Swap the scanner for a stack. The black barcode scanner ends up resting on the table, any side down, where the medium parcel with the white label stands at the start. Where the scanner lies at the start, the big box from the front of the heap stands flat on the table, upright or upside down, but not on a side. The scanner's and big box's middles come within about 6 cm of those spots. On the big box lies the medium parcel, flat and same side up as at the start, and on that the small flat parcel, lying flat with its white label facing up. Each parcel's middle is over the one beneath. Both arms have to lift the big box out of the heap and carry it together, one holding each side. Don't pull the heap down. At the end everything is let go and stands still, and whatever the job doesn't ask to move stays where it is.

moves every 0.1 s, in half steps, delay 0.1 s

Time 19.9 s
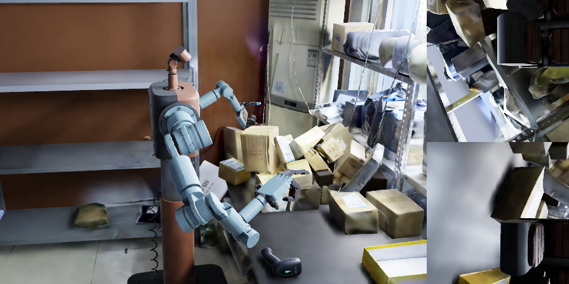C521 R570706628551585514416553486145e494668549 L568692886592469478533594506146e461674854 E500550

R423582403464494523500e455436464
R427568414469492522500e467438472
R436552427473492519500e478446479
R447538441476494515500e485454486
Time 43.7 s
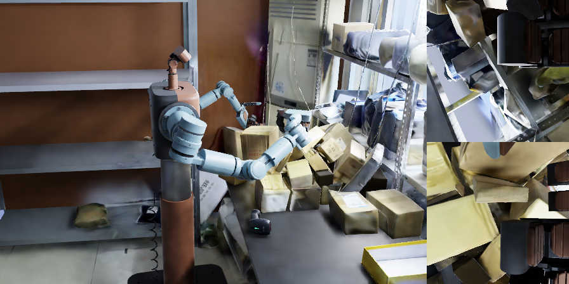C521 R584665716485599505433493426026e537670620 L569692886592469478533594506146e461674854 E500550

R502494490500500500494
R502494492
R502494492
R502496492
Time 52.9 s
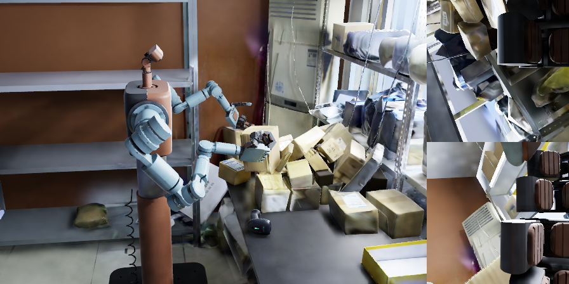C521 R554660702512432573425446463000e479693624 L554692884590469471534594504146e444674860 E500550

R473526506511510522500e500492532
R477522505505508519500e498494526
R482516502504506513500e497496520
R488508502503504506500e499498510
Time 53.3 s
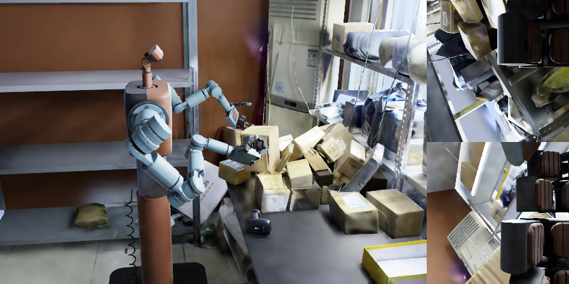C521 R549666703529430565431437464000e479692630 L554692884590469471534594504146e444674860 E500550

R496504501e499498506
hold
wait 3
L510498483500504498500e505500497
L535492436503520496500e516500488
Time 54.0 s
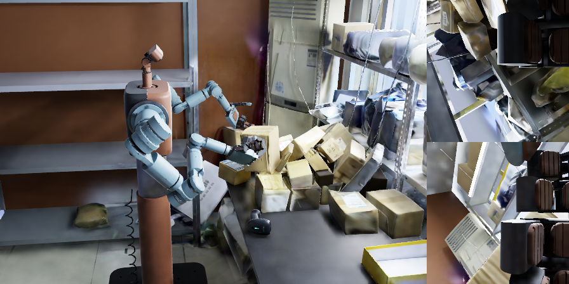C521 R547667703531430564432436464000e479692631 L554693883590469470534594504146e445674860 E500550

L563478375505540493500e531498478
L581460321508554487500e545494470
L581442279513564482500e554488461
L567426251519572476500e558482458
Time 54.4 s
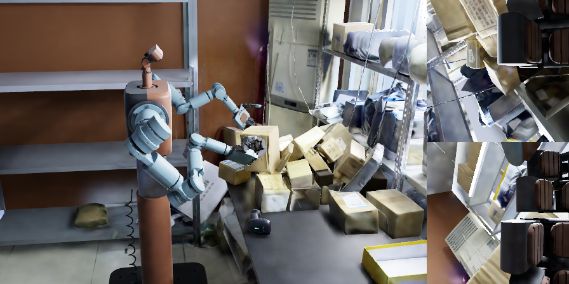C521 R547667703531430565432436464000e479692631 L568687852572466440541591497146e452673855 E500550

L544416240524574473500e559474456
L517412244524570471500e557468455
L492416267526564469500e550464458
L476430307524554471500e541466465
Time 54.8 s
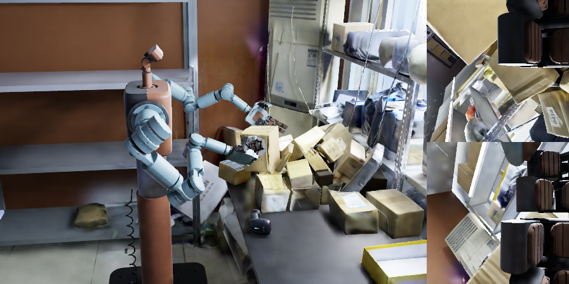C521 R547667703531430564432436464000e479692631 L575670796521472407554583487146e464668846 E500550

L473450359519540478500e530470472
L483472419512522487500e519480482
L494488471503508496500e507492493
L499498496
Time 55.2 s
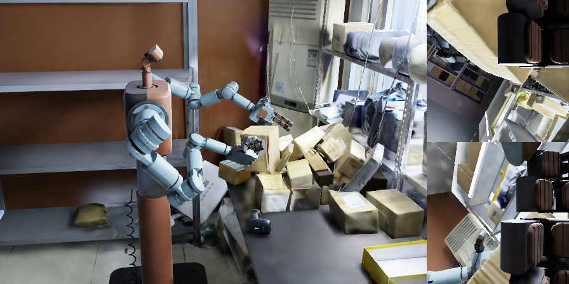C521 R547667702532430564432436464000e478692631 L571661769493482402561577482146e471663840 E500550

hold
hold
hold
R501500504501500504500 L501510496502500502470
R503502508503500508500 L501520490503502504470
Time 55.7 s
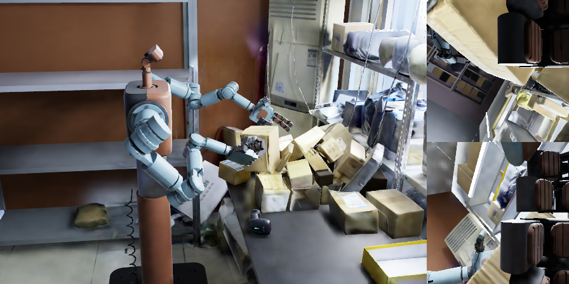C521 R547667703532430564433436464000e478692631 L571661769493482402561577482132e471663840 E500550

R503502508505500509500 L502522486501502506500
R503502506503500506500 L501518490501502506500
R503502508503502508500 L499520490501502506472
R503502508505502509500 L502522488501502506472e503518478
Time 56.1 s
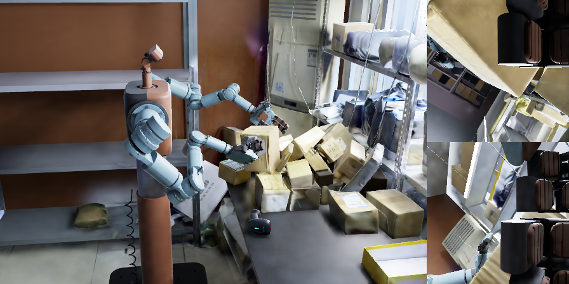C521 R548668705537431562436432462000e478691634 L572666767492484402558580482102e472664838 E500550

R503502510505500509500 L502524486503502506500e503518474
R503502506503500508500 L501518490
R503500506503500506500 L499518490501502504472
R503502508503502508500 L500524488503504506472
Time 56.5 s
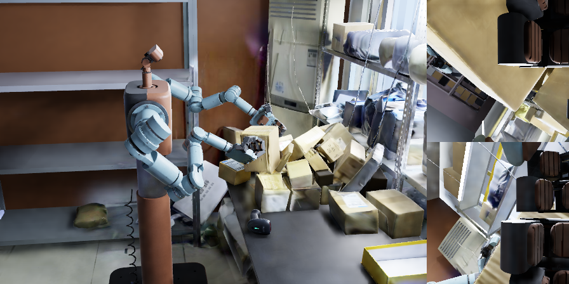C521 R549668706541432560441430461000e478690637 L572670765491485402554582483072e472666834 E500550

R503504510503502508500 L502524486501502506500
R503500508503500506500 L501518490501500506500
R505502509503500506500 L500516488501502504482
R505506511503500506500 L498518486501502504482e503512480
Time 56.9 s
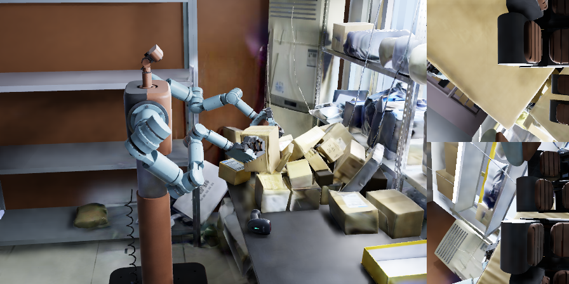C521 R549669708546433558445427460000e478688640 L572675762491486401550585483047e473666831 E500550

R505506511503500506500e513486506 L498518486e501514480
R508506515e516484504 L496516481499502504500
R510508519 L492516481
R505506511 L495508489
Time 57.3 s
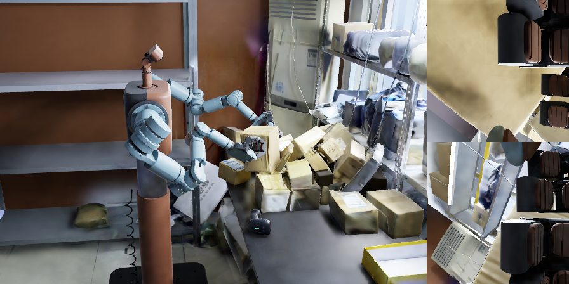C521 R551671710549434557447426459000e480686642 L571679759490486401547587483034e474668828 E500550

R507506509 L496506487
R510508515 L492508481
R508506515 L492506483
R505500511e516484502 L493500489
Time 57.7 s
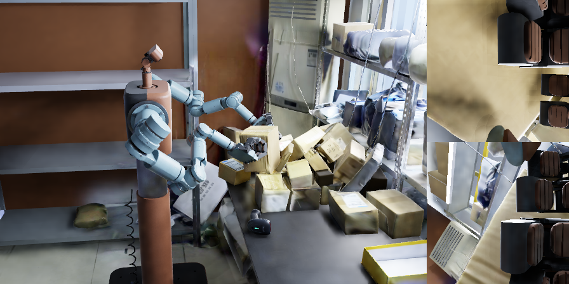C521 R553673713549434557447426459000e480685643 L570681756490486401547587483034e473669827 E500550

R503498506e518484498 L495500491
R503498506 L497500494
L497500496
L497500496
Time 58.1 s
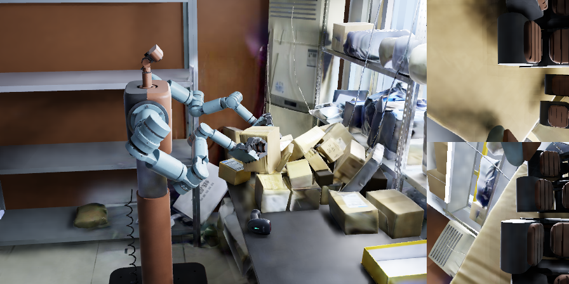C521 R554673715549434557447425459000e482683643 L570681756491486401548586484036e473669827 E500550

R494488503 L490490499
R487478504 L484482502
R489482505 L488484502e498504502
R489482507 L490482501e498504500
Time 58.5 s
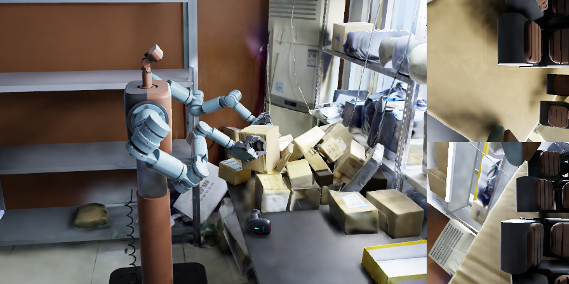C521 R552671715549435558447425460000e483682644 L568678756491487401547587484037e473669828 E500550

R485476506e515480506 L486480500
R489480505e518480502 L488482500
R494478503500498500500 L490480501502500500500
R492476499 L488476498
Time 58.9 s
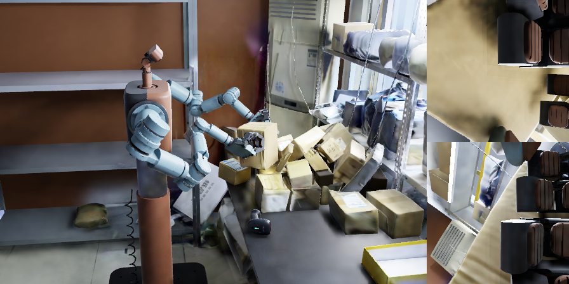C521 R550667716549435558448425459000e485679646 L566675757491487401547587484037e473669829 E500550

R494478501 L490478497502500500500
R496480499504498503500 L492478497502498500500
R497476496 L491474495502498500500
R497476496504498501500 L491476493
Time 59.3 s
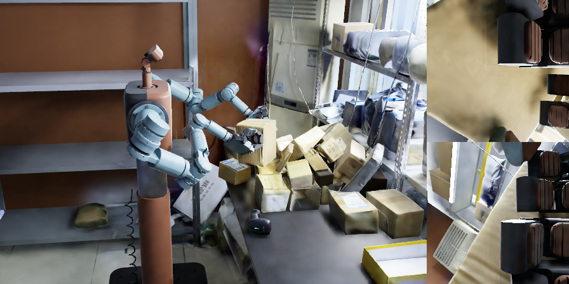C521 R549663716549435558449425458000e486678646 L564670757493488401546588486037e474667829 E500550

R499476494504496503500e517486492 L493474491502498502500e509496481
R501474492e519484492 L495472491e511494475
R501472492502498500500 L495470489502498502500
R501476494504496503500 L493472491504496503500
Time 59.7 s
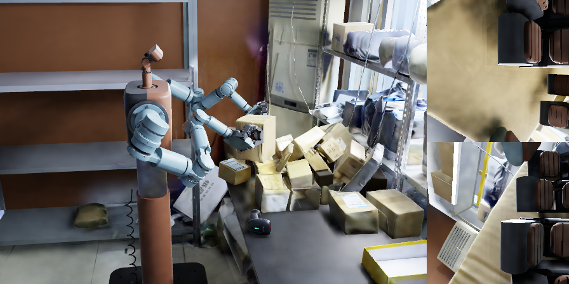C521 R548658714549435558451425456000e488675646 L563665755495489401545589488037e476664826 E500550

R501476492504496503500 L493472491
R501474492504496503500 L493472491502498502500
R501484496 L495482493e507500475
R499484496504498501500 L497482494502500500500e506504473
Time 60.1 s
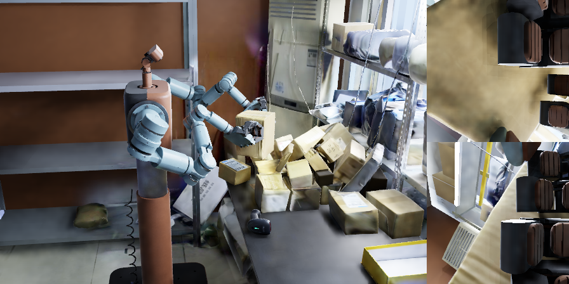C521 R549653713549434557454425453000e490673645 L562660754498492400544590492037e478660823 E500550

R499478494 L495476491502498502500
R501474492504498503500 L493470489
R501484496 L495482493
R500494500 L497496496e500506484
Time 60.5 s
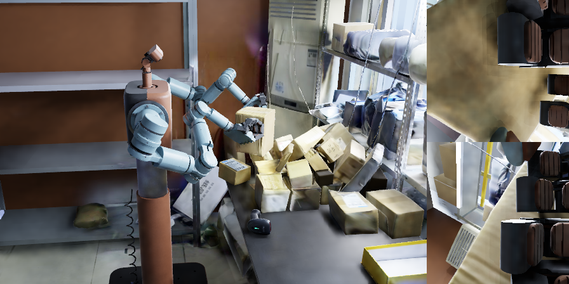C521 R549649711549434557456425451000e491672645 L561655753499493400543590493037e480659819 E500550

Le500508484
hold
hold
hold
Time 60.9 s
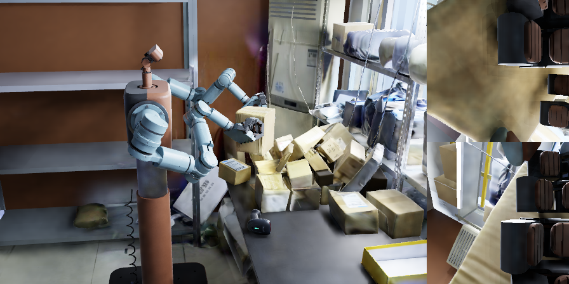C521 R549649711549434557456425451000e491672645 L561655753499493400543590493037e480660818 E500550

B497497496
B495492493
B492488491
B491485490
B490484489
B490484489
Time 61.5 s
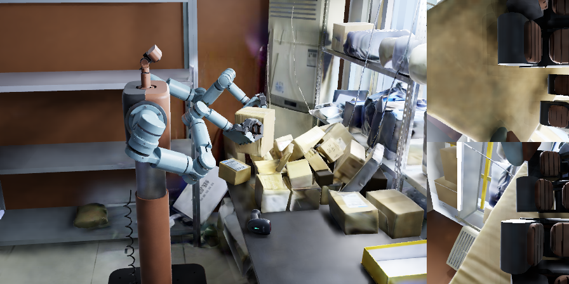C521 R547649707550434556455425451000e489672642 L560655749498493400543590493037e480660814 E500550

B490485489
B490485489
B491485489
B491484489
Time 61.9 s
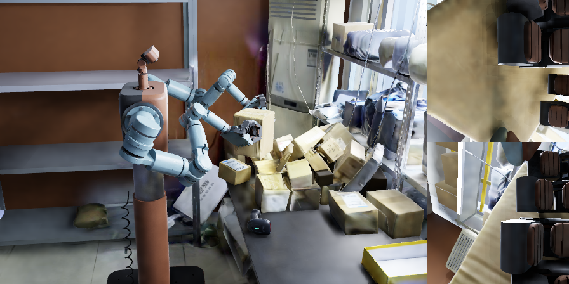C521 R545649700551434555454425452000e485672636 L559655741496493400543590492037e480660809 E500550

B491484489
B490484489
B490484489
B490484489
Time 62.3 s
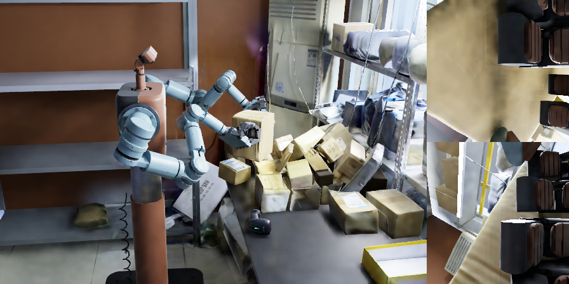C521 R543649693552434554453425453000e482672630 L558655734494493400543590491037e480660803 E500550

B491484489
B491485489
B491485489
B490485489
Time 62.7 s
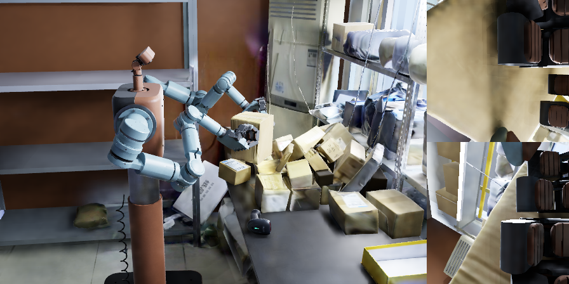C521 R541649686553434553452425454000e478672625 L557655727492493401543590490037e480660798 E500550

B490484489
B490484489
B490484488
B491484488
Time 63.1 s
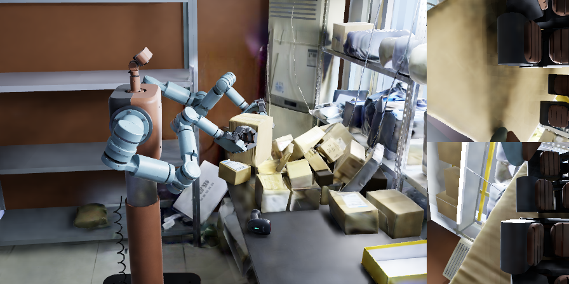C521 R538649679554434551451425455000e475672619 L555655720490493401542590489037e480660792 E500550

B491484489
B494484488
B498483486
B501483485
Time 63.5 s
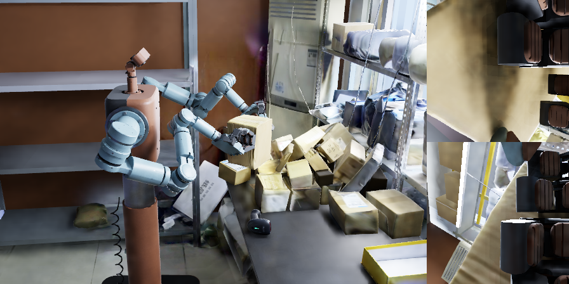C521 R536649672556434550450425456000e471672614 L554655712487493401542590488037e481660786 E500550

B503482484
B504482484
B505482484
B505482484
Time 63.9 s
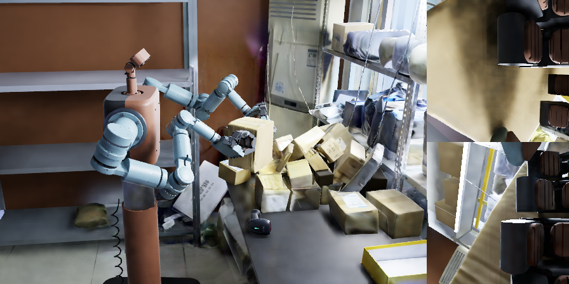C521 R536649664557434549449425458000e469672607 L555655704484493401542590487037e484660780 E500550

B505482484
B505482484
B505482484
B505482484
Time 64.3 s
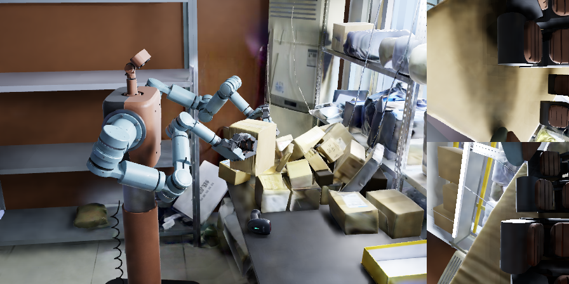C521 R537649655559434547448425459000e468672601 L556655694481493402541590486037e488660773 E500550

B505482484
B505482484
B505482484
B505482484
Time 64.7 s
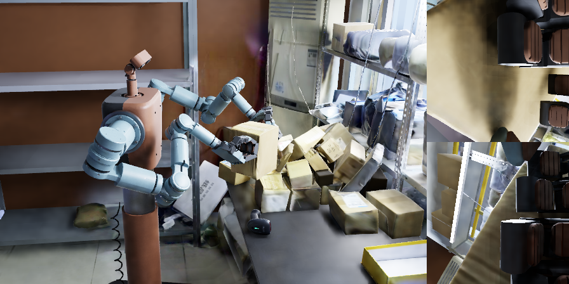C521 R537649647560434545447425461000e467672595 L558655685478493403541590484037e492660766 E500550

B505482484
B505482484
B505482484
B505482484
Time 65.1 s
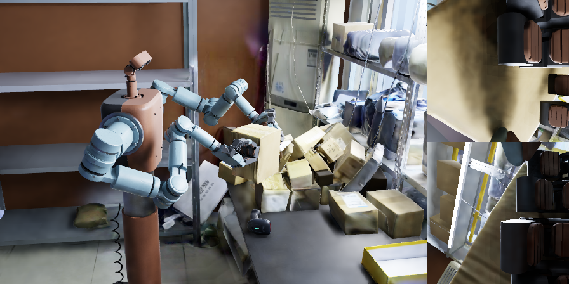C521 R537649638561434543445425463000e465672588 L559655676475493403540590483037e495660759 E500550

B505482485
B505482485
B505482484
B505482484
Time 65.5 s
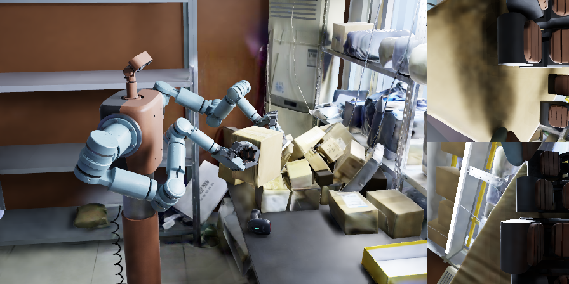C521 R536649630563434541444425464000e463672582 L560655667473493404540590482037e499660751 E500550

B505482484
B506482484
B506482484
B506482484
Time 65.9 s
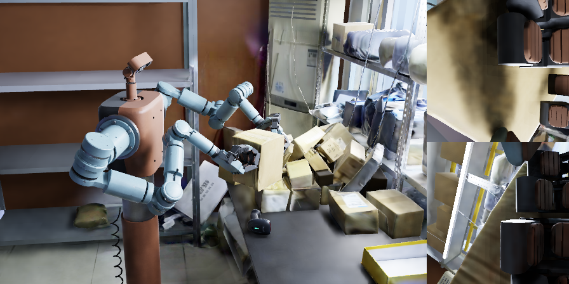C521 R536649621564434539443425466000e461672576 L560655658470493405539590481037e502660744 E500550

B505482484
B505482484
B505483484
B505483484
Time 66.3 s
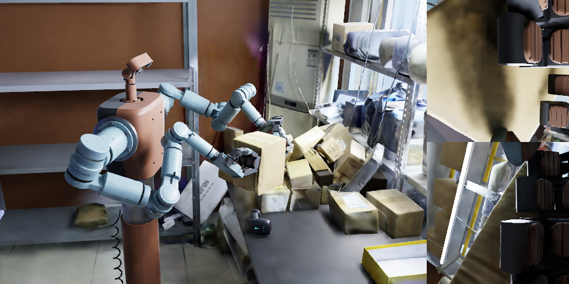C521 R535649613565434537442425468000e459672570 L561655649467493406539590479037e505660737 E500550

B505483484
B505482484
B505482484
B505482484
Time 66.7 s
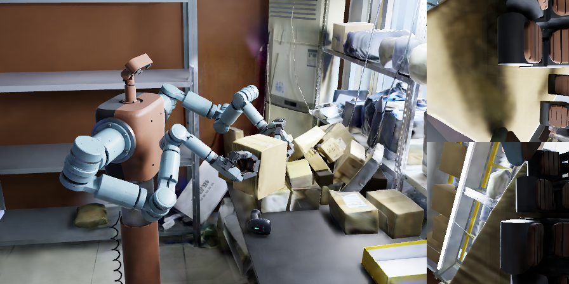C521 R534649605566434535441425469000e457672564 L561655640464493407538590478037e508660729 E500550

B505482484
B505482484
B505482484
B504487489
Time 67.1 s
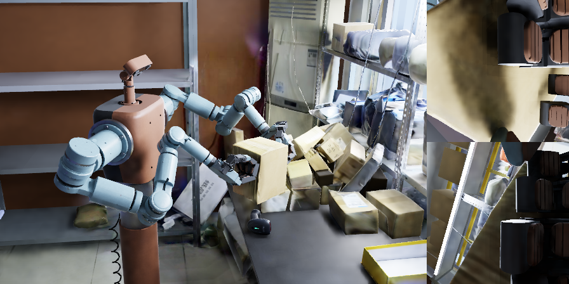C521 R533649596567434533440425471000e454672558 L561655630461493408537590477037e510660722 E500550

B503492493
hold
hold
hold
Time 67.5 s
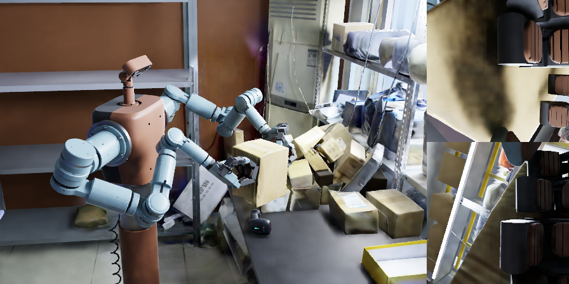C521 R532649592568434532440425472000e453672554 L560655625459493409537590476037e512660717 E500550

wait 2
R505508494499498498500 L500506494500498500500
R511516487499496498500 L503514489502496499500
R512520482500496500500 L502520485502496499500
R508514485 L501514487e488516479
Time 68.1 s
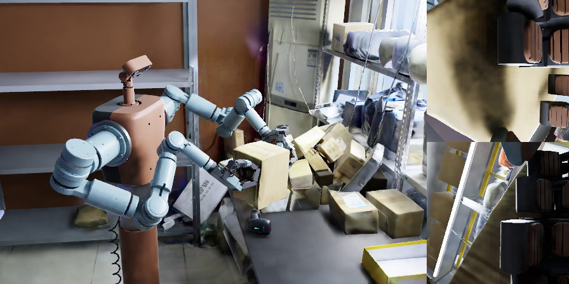C521 R533651590567433534440425471000e452674552 L561657624462494408538590478037e511661716 E500550

R509514487502496499500 L499514490500498500500e486518479
R511516487502494499500 L501516487498496501500
R510518483500496500500 L502518485500496500500
R509514487 L501514489
